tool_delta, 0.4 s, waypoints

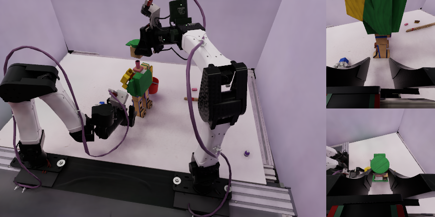R -84 398 714, -87 28 40, 42 2 91, 47. L -143 646 634, 39 10 91, 91 8 -40, 61. Camera 727, 0 71 70, 100 0 0

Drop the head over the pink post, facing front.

R497502502500499501486 L524507520499508491501
